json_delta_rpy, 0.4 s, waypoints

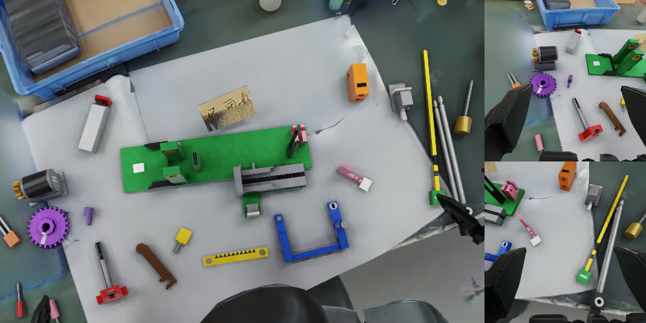R 132 -341 159, 72 21 -67, 16 -98 -13, 82. L 164 316 212, 83 -28 -48, -23 -96 16, 82. Camera 155 4 824, 17 -5 -98, -30 -95 0

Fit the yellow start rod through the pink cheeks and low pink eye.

{"right": {"position": {"x": -3.7, "y": -7.0, "z": 2.5}, "rotation": {"roll": 0.0, "pitch": 0.0, "yaw": -1.1}}, "left": {"position": {"x": 2.2, "y": 54.3, "z": -49.5}, "rotation": {"roll": 1.4, "pitch": 21.7, "yaw": 18.9}}}
